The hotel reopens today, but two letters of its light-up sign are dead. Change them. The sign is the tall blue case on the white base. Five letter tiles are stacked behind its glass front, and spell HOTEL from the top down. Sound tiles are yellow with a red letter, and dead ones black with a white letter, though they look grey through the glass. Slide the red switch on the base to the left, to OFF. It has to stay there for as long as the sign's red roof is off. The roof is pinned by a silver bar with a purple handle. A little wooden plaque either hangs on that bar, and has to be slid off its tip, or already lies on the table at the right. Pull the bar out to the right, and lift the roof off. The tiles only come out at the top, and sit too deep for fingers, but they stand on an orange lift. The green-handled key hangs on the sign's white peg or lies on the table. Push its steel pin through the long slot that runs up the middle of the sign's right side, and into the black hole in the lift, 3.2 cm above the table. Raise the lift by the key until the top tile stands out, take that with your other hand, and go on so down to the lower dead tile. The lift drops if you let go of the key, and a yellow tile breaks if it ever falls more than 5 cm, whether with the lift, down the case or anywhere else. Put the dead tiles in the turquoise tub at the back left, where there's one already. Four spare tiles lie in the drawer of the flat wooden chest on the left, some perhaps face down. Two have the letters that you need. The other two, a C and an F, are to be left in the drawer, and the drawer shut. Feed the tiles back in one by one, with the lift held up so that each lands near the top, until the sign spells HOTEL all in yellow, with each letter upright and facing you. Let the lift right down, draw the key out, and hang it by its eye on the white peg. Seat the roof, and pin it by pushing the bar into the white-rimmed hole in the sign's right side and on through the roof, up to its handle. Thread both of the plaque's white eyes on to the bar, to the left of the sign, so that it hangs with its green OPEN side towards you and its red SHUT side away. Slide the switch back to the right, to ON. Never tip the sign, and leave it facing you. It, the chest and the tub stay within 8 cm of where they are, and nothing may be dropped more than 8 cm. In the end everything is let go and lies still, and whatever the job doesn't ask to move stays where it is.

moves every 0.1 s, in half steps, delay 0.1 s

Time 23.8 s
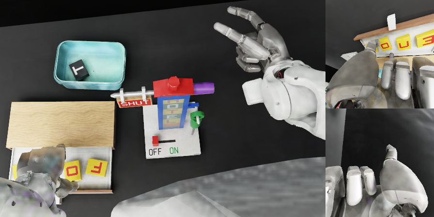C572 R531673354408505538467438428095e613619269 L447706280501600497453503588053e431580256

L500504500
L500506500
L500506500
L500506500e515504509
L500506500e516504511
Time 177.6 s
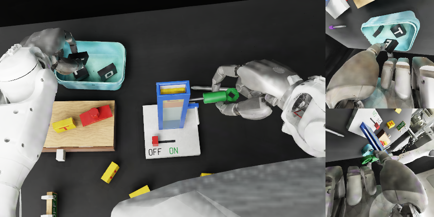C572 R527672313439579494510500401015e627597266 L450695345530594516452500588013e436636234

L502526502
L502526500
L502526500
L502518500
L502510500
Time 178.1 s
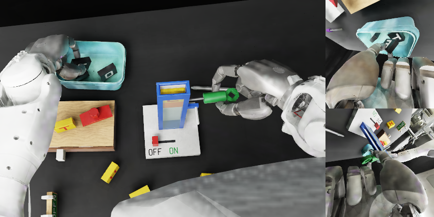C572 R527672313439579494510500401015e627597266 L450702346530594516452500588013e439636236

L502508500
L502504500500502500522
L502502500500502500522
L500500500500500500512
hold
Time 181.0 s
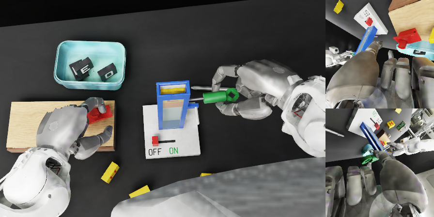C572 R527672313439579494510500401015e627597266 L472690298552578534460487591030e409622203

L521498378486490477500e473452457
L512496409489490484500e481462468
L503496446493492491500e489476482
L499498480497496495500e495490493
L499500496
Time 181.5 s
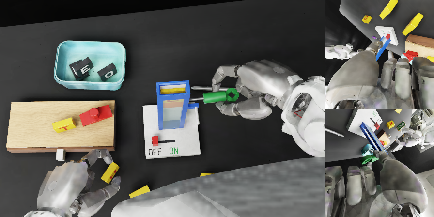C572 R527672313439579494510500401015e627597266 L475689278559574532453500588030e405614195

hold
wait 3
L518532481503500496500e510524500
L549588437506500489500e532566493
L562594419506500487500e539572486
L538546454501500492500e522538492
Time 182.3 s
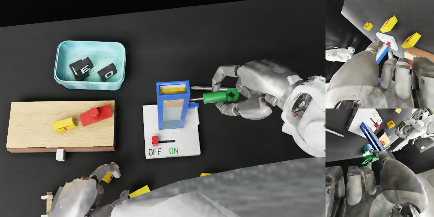C572 R527672313439579494510500401015e627597266 L482702267563569535452499588030e408620194

L510508490
hold
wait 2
L507508505500500500505
L514516511500500500505
L518520511
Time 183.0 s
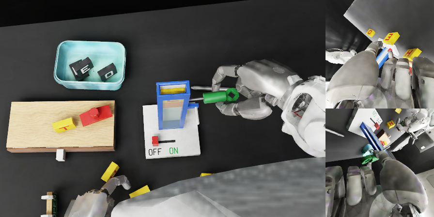C572 R527672313439579494510500401015e627597266 L485705267564568535452500588034e411625194

L511512506
L507514505e514518488
L507520505e519524485
L512524500
L511522504
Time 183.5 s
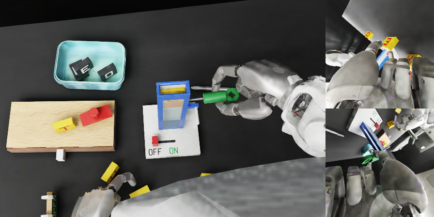C572 R527672313439579494510500401015e627597266 L487710269564569535452500588034e415630193

L508514503
L504504503502498500474
L500500502502498500474
L500502500500500500491
hold
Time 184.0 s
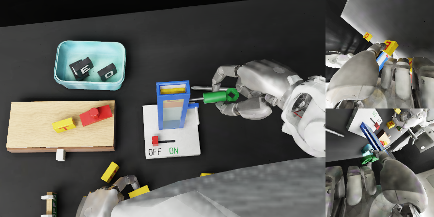C572 R527672313439579494510500401015e627597266 L488711269564568536452499588013e416632193

hold
hold
L500462500
L500420500
L496446501e480474484
L496488499e498496487
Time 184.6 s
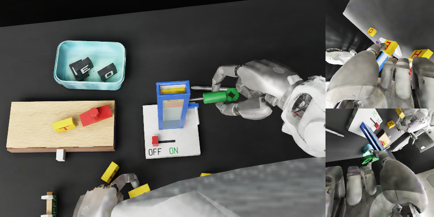C572 R527672313439579494510500401015e627597266 L488701270564568536452499588013e413628193

L501502496
hold
hold
L502486513e497498504
L504454545499504496500e491490515
L511408579499508496500e483478530
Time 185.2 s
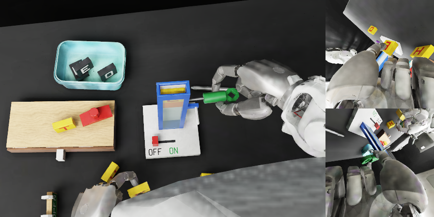C572 R527672313439579494510500401015e627597266 L489695276566568533454502589013e411625194

L519366592501512496500e477468537
L527342582503518496500e477462537
L531334556504524501500e478458533
L532346528505526505500e479458527
L527378507505522507500e484464520
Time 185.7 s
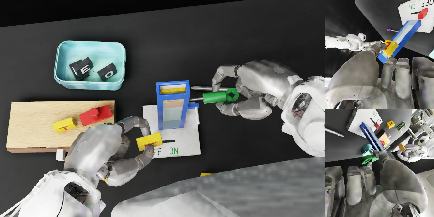C572 R527672313439579494510500401015e627597266 L496658290571567522470501595013e407618201

L516426499503514505500e490478510
L504474499502506502500e497492504
L500496500
hold
hold
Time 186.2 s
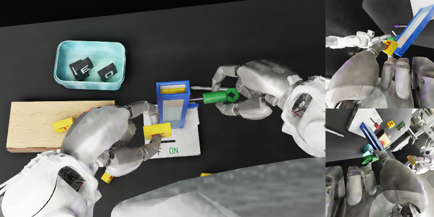C572 R527672313439579494510500401015e627597266 L498649290571568518476499597013e406615205

hold
L502498513e505506509
L508494546502506500500e514520535
L519484580502512500500e528532564
L529472592502516498500e535532581
L533466581502516498500e536522577
L525472553500512498500e527512553
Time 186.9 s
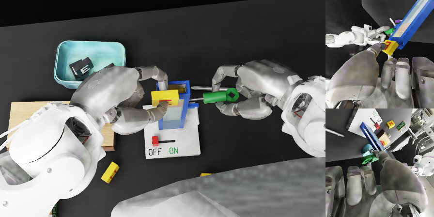C572 R527672313439579494510500401015e627597266 L503645308572568511486498599013e411620216

L513484520e512504522
L504496503
hold
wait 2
L500506500
L500510500502498498500
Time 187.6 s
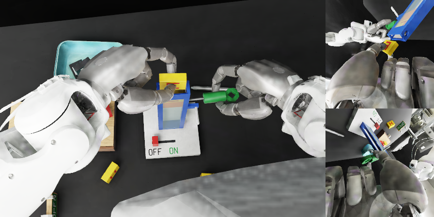C572 R527672313439579494510500401015e627597266 L504644310573568510489498599013e413621221

L502512500502496498500
L502512500
L502508500502496500500
L500506500
L500508500
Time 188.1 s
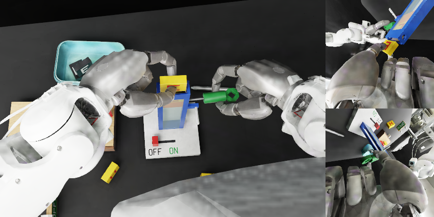C572 R527672313439579494510500401015e627597266 L505646310573567513486496599013e414622220

L500508500
L500506500
L500504500
L500506500
L500506502
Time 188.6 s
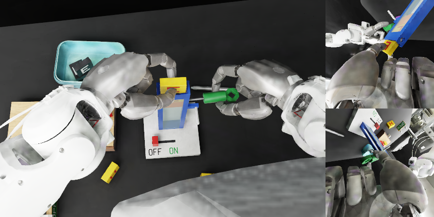C572 R527672313439579494510500401015e627597266 L505648310573567513486496599013e414623220

L500506502
L500508500
L500508500
L500508500
L500506500
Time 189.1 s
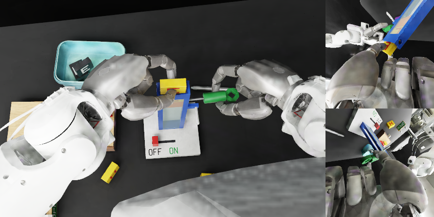C572 R527672313439579494510500401015e627597266 L505650310573567513486496599013e414623220

L500506500
L500504500
hold
hold
hold
L500500500500500500524
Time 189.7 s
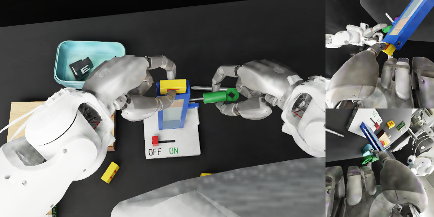C572 R527672313439579494510500401015e627597266 L505650310573567513486496599013e414624220

L500500500500500500524
L500500500500500500513
hold
hold
hold
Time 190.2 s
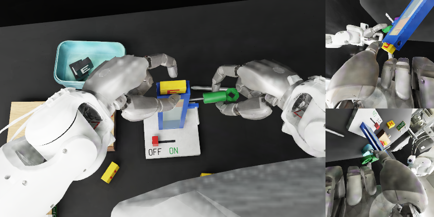C572 R527672313439579494510500401015e627597266 L505650310573567513486496599032e414623219

hold
L486466498
L472434495
L478456498
L492490501
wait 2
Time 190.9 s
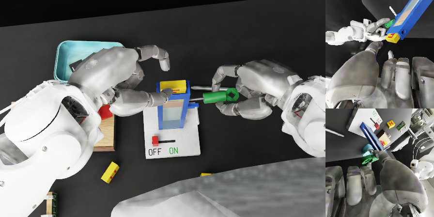C572 R527672313439579494510500401015e627597266 L501642310573567513486496599032e411620218

L493506505e500502498
L471528517499496496500e499504492
L440556528497492493500e499508482
L409584533497488495500e498512475
L383604529497486495500e499514469
L364620513496486497500e500514465
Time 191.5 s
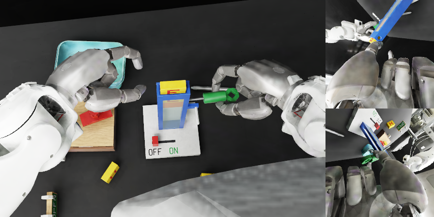C572 R527672313439579494510500401015e627597266 L482659317575564518478499598032e411622213

L355626492498486502500e498512463
L355624471497486504500e498510463
L362614454497490506500e500508465
L382594445497494506500e499506471
L411570450497494506500e500504478
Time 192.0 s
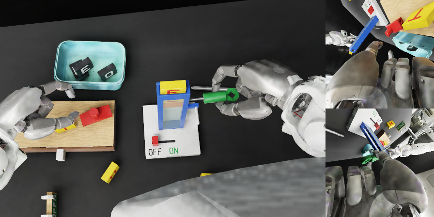C572 R527672313439579494510500401015e627597266 L446689309571567523468500595032e411625205

L449540469e500502486
L480514486e501502496
hold
hold
hold
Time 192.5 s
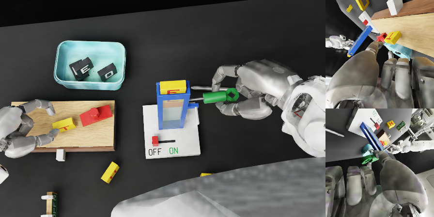C572 R527672313439579494510500401015e627597266 L439694305569568524467500594032e412626203

hold
L506512503
L509522506
L511522504
L511520504
L511522504
L510522504
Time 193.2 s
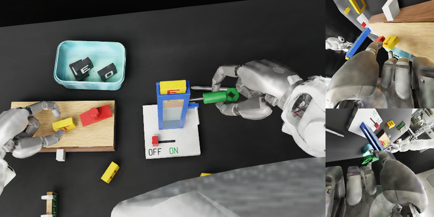C572 R527672313439579494510500401015e627597266 L442700306569568524467500594032e414629205

L510520504
L508510503
L504502501500500500476
L500500500500500500476
L500500500500500500491
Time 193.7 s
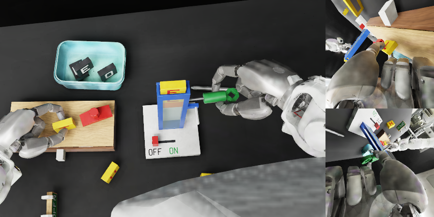C572 R527672313439579494510500401015e627597266 L443702306569568524467500594013e415630206

hold
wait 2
L500462500
L500420500
L494446499
L494488499
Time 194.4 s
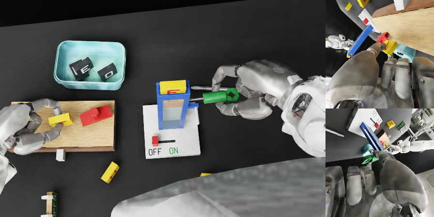C572 R527672313439579494510500401015e627597266 L443692306569568524467500594013e412626204

L500502500
hold
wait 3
R500520502e493510505
R502556502e482526513
R500562500e480530513
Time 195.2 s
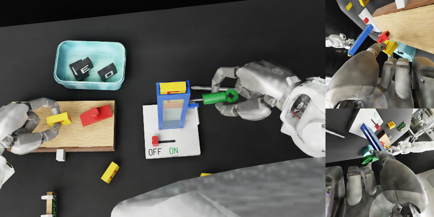C572 R527678313439579493511500401015e626598266 L443693306569568524467500594013e411625203

R498532498e489516506
R500506500
hold
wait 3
L508488503e498498498
L530460515499500496500e498498498
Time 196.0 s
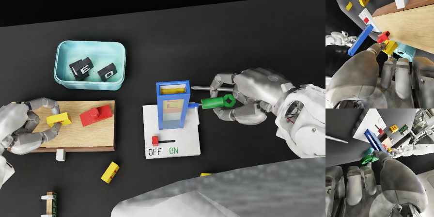C572 R528682313439579494510500401015e624601268 L444692307569568524467500594013e411625203

L554422528499502492500e498496498
L574390529500506490500e496496497
L584370520499510494500e497496495
L584362504500514498500e497496495
L577366489501514504500e497494495
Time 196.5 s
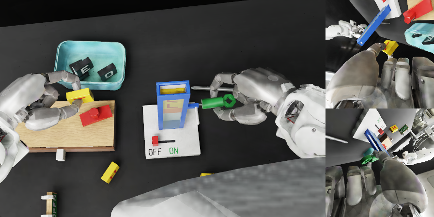C572 R528682313439579494510500401015e624601268 L463662312575564518474503597013e410624202

L563386478503512509500e497494495
L545414475503510509500e497496495
L525450482501506506500e498498498
L507482493e500498500
hold
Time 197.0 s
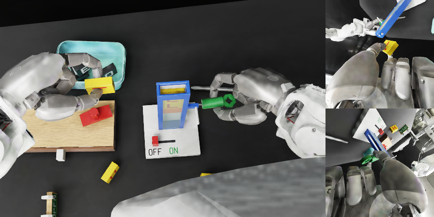C572 R528682313439579494510500401015e624601268 L474643308572568514481500598013e411624202

hold
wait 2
L535506506500502500500e513518516
L619512516498508498500e547554557
L686500518500514498500e576572590
L663484510504514499500e570552579
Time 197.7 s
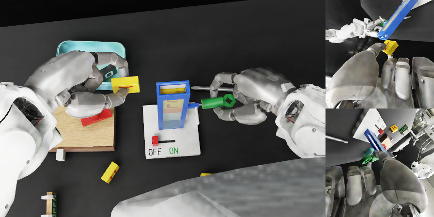C572 R528682313439579494510500401015e624601268 L495645310572568509486501599013e416630208

L575484503504506499500e532520536
L514496502
hold
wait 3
L502504500
L502510500500498500500
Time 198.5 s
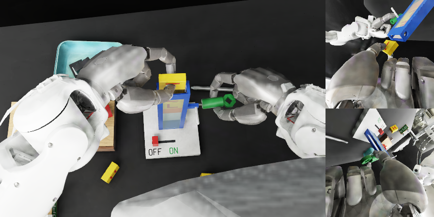C572 R528682313439579494510500401015e624601268 L504644310573568509489499599013e423635216

L502512500498496500500
L500512500498496498500
L500508500
L500508500
L500508500
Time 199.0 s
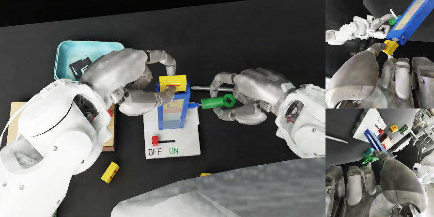C572 R528682313439579494510500401015e624601268 L504646311573567510487500599013e423636215

L500508500
L500506500
L500506500
L500506500
L500506500
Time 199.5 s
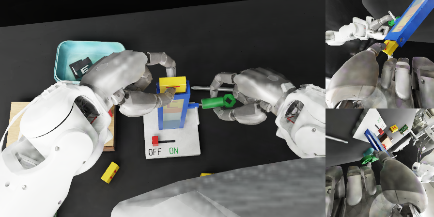C572 R528682313439579494510500401015e624601268 L504648311573567510487500599013e423636215

L500506500
L500508500
L500510500
L500508500
L500508500
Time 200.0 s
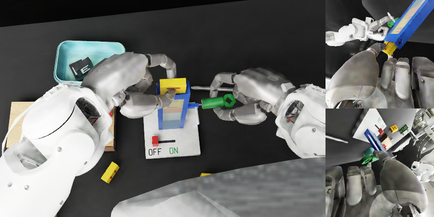C572 R528682313439579494510500401015e624601268 L505649311574567510487500599013e423636214

L500506500
hold
hold
hold
hold
L500500500500498500524
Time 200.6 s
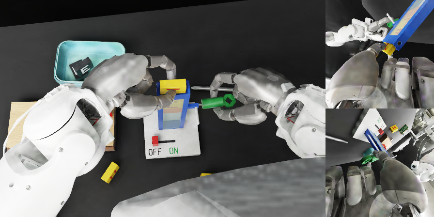C572 R528682313439579494510500401015e624601268 L505650311573567510487500599013e424637214

L500500500500498500524
L500500500500500500513
hold
hold
hold
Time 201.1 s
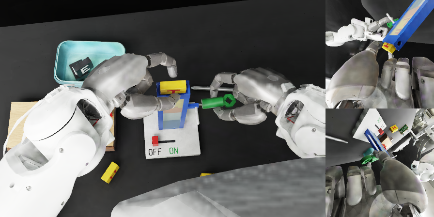C572 R528682313439579494510500401015e624601268 L505650311573567510486500599032e423636214

hold
L486468498
L470434495
L478456498
L494490501
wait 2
